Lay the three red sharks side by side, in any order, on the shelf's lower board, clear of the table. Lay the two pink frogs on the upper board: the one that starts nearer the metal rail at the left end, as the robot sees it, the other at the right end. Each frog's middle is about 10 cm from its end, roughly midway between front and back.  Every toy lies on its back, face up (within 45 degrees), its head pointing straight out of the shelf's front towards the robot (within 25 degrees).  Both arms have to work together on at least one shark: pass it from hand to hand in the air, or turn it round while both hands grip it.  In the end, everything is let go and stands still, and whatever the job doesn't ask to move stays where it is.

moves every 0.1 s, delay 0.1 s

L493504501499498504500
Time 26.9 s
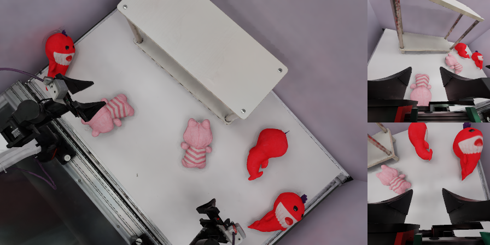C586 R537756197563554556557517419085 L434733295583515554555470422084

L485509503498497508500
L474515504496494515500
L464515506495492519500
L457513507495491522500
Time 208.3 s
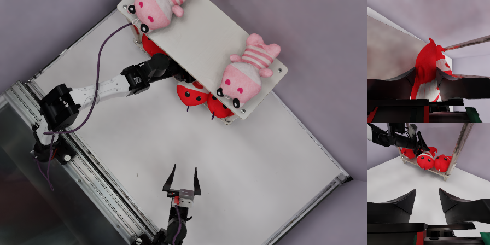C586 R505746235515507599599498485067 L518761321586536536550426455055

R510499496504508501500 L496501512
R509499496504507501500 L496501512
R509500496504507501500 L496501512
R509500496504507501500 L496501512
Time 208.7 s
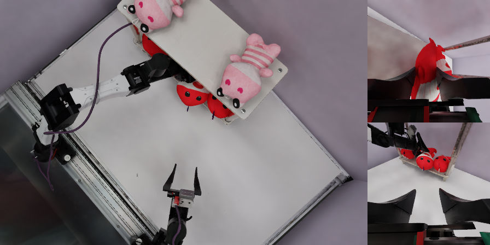C586 R505745235515506599599498485067 L518761321586536536550426455055

R509501496503507502500 L496501512
R509501496503507502500 L496501511
R509502496503507502500 L497501509
R509502496503507502500 L499501505
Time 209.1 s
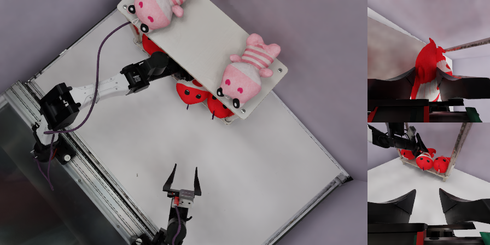C586 R505745235515505599599498485067 L517761324585536538550426456055

R509502496503507502500
R509502496503507502500
R509502496503507502500
R508501496502506502500
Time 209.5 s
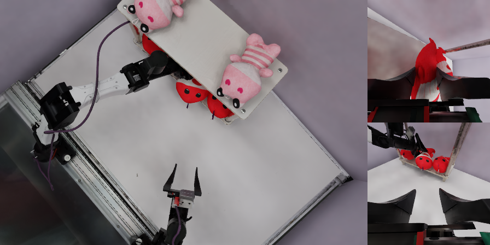C586 R506746234517505598598499483067 L517761324585536538551426456055

R506499497502504501500
R504497499502503500500
R503497499
R502498499
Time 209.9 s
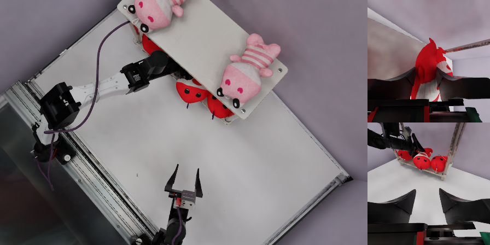C586 R507746234521504598598500479067 L517761324585536538551426456055

hold
hold
hold
hold
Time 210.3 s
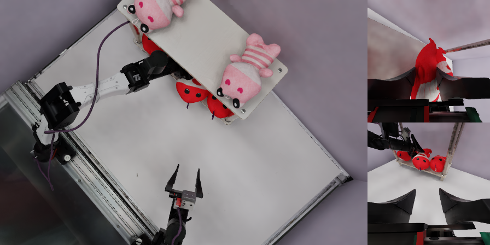C586 R507746234521504598598500479067 L517761324585535538551426456055

L499501500501500500529
L499501501501500500529
L499501501500500500527
hold
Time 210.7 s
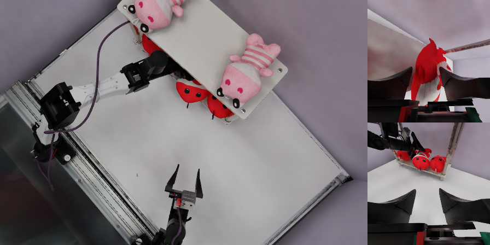C586 R507746234522504598598500478067 L517761325585535539551427455083

hold
hold
L495498499
L491496500
L485493500
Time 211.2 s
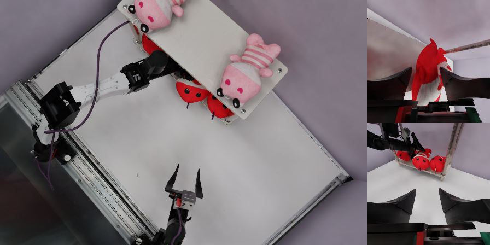C586 R507746234522504598598500478067 L517761325585535539551427455083

L480490499
L476485496
L476479495
L478478493
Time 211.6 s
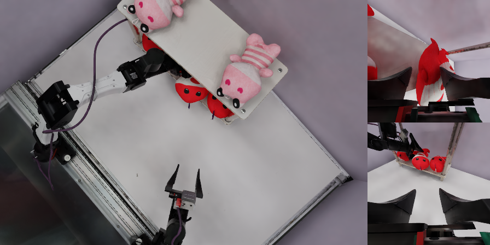C586 R507746234522504598598500478067 L512761328584536541553427457083

L484481492500503499500
L486485491500503500500
L487488490499503500500
L485489490499503501500
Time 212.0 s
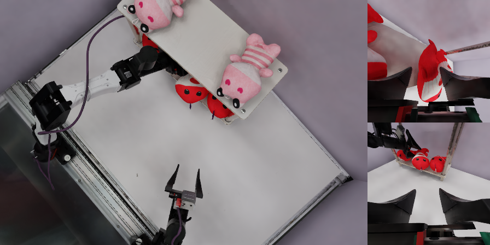C586 R507746234522504598598500478067 L509758328584535541552427456083

L484487491499503501500
L483485492
L485486491
L487490490499503500500
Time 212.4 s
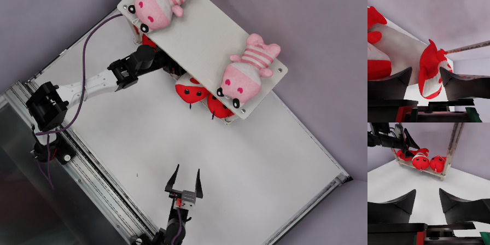C586 R507746234522504598598500478067 L507756329584535541552427455083

L490493489498503500500
L492495489498503501500
L492494490
L493493490
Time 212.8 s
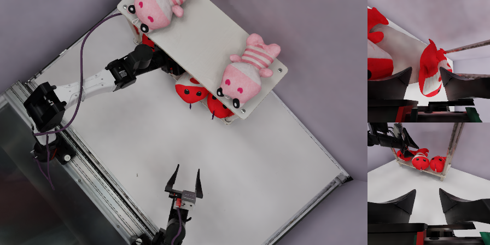C586 R507745234522503598598500478067 L506756328584535541552427455083

L493492490
L493492490
L493492490
L493492490
L493492491
L494492492
L496494494
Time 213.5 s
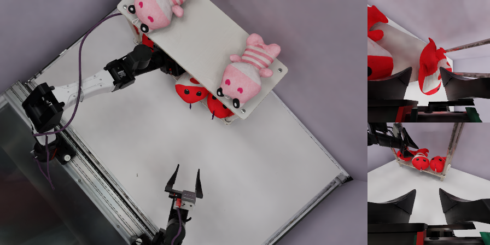C586 R507745234522503598598500478067 L505755327585535539551427455083

L497500496
L497503496
L497503496
L497503497
L498502497
L498502497
L498502497
L498502497
L498501497
L498502497
L498501497
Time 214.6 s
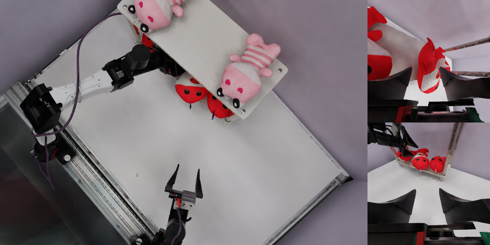C586 R507745234522503598598500478067 L505754327585536539551427455083

L498501497
L498501497
L498501498
L498500498
L498499498
L498500498
L496501500500500500460
L493502502500500500460
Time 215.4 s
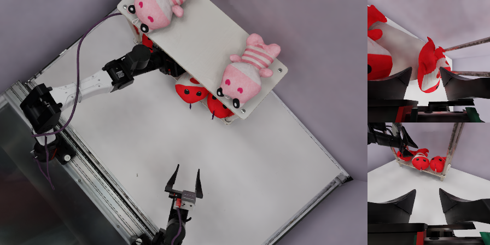C586 R507745234522503598598500478067 L505755326585536539551427455073

L491505506500500500460
L491506509500500499461
L495507511501501498466
L500509511501501498481
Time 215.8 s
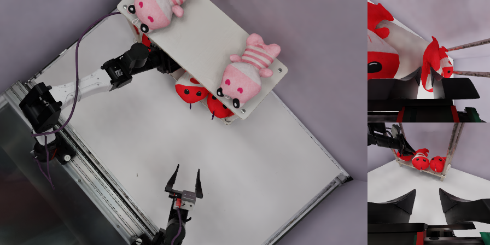C586 R507745234522503598598500478067 L501758329584538539553427457005

L505512509502501498500
L508518508
L511521505
L513522503
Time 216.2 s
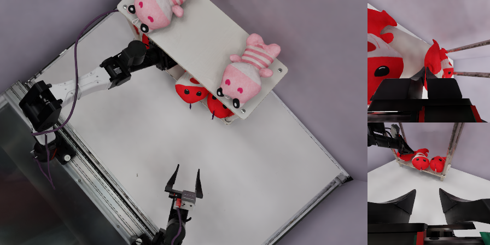C586 R507745234522503598598500478067 L502759331585536539552427455004

L514515500
L516507498
L516502498
L517499497501501497500
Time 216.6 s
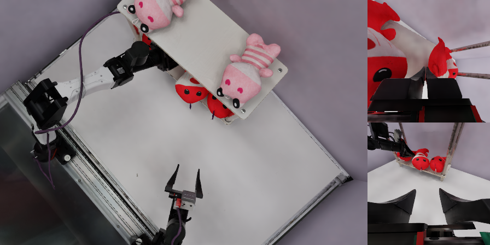C586 R507745234522503598598500478067 L502762331584538539553427456004

L518500497
L518502496
L519503494
L519503493
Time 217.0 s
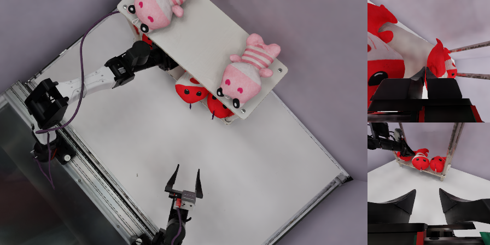C586 R507745234522503598598500478067 L504762331585537539552427456004

L516503495
L515502497
L512503499
L512503500
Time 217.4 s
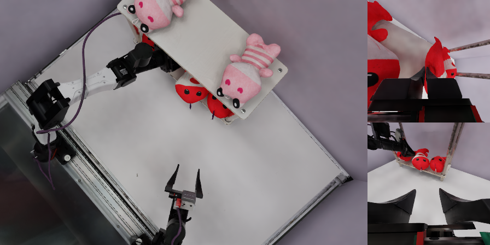C586 R507745234522503598598500478067 L505762330585537538552427455004

L511504499
L511503499
L511504499
L511504499
L511504499
L511504499
L511504499
L510504499
L507502499
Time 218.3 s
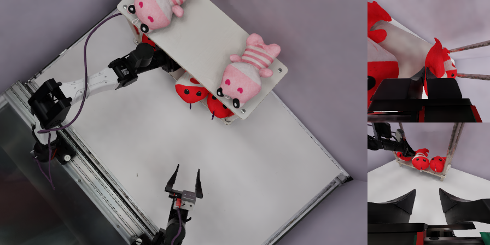C586 R507745234522503598598500478067 L507763330585536538552427455004

L504498500
L502495501
L502495501
L501496501
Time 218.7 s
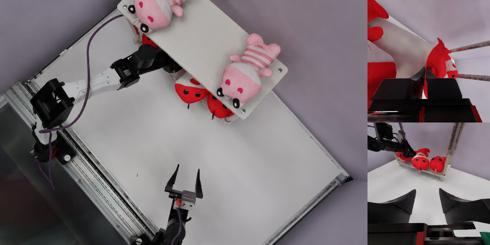C586 R507745234522503598598500478067 L508763330585536539551427456004

L501497500
L501498500
L501498500
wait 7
L503500500
L506500500
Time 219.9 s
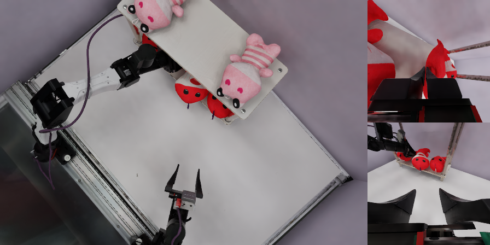C586 R507745234522503598598500478067 L508763330585535539551426455004

L507500500
L507502499
L503504499
L501505500
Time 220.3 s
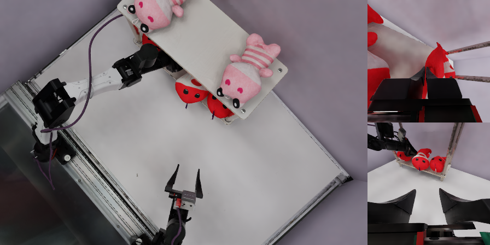C586 R507745234522503598598500478067 L511761330586533539549426454004

L492506503
L484507505
L475507503
L467506497
L458502489
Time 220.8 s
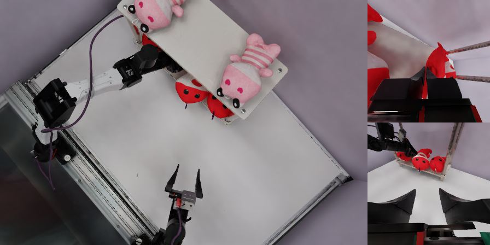C586 R507745234522503598598500478067 L508766329585537538552427456004

L455488481
L466478483503501497500
L470478478503499496500
L472485474503498497500
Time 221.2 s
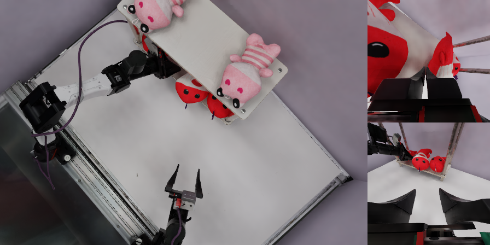C586 R507745234522503598598500478067 L498763324585537539552426457004

L471497469501497500500
L473499464500494500500
L479496461501491498500
L479497462501489498500
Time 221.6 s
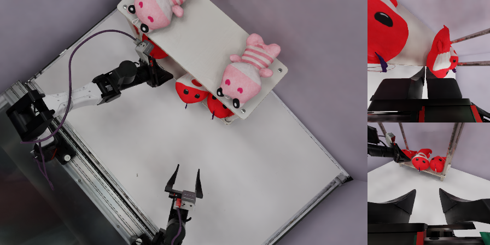C586 R507745234522503598598500478067 L491765314583537541554427458004

L485498462500486498500
L491499466500485498500
L494501468500484499500
L491502481500487500500
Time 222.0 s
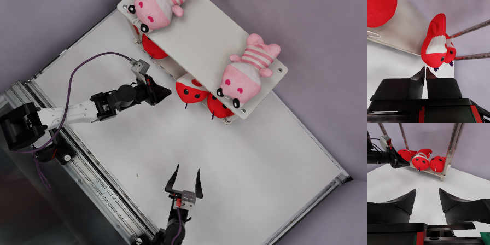C586 R507745234522503598598500478067 L491764299580536548556426462004

L493503489500487500500
L495502495500488500500
L498502495500489501500
L500503491500492501500
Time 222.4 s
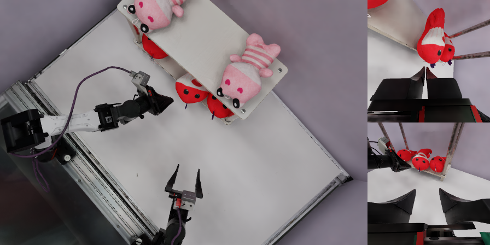C586 R507745234522503598598500478067 L492764294576535555558426467004

L502504493500493502500
L499507498500494503500
L499510501500495504500
L499511501499496504500
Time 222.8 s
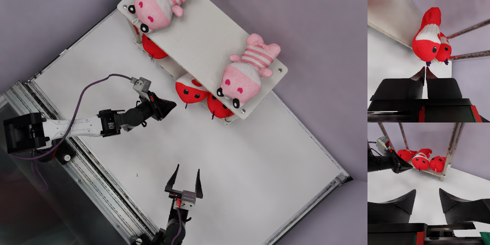C586 R507745234522503598598500478067 L495763291575533558558425468004

L501511500499497504500
L503511499499498504500
L501511499500498505500
L499511500500498505500
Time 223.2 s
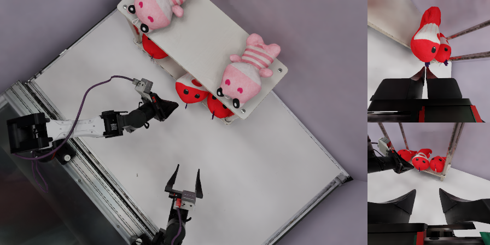C586 R507745234522503598598500478067 L497763290574533558557424469004

L496511501500498505500
L494510501500498505500
L494510502500499505500
L494510501500499505500
